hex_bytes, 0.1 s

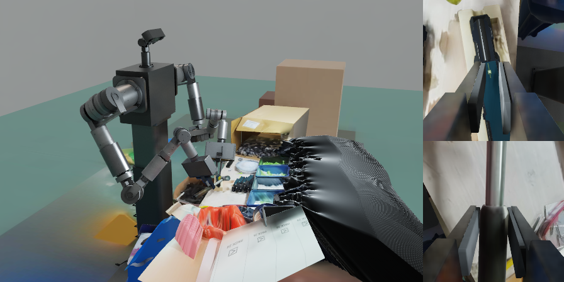R -3 822 1637, 46 89 3, 72 -36 -59, 19. L 34 829 1794, -10 88 -46, -98 0 20, 9. Camera 889, 0 34 94, 100 0 0

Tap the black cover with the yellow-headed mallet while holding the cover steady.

7CA82081C8647DA8C0FFF8097FD7CD7FC7F3801D61
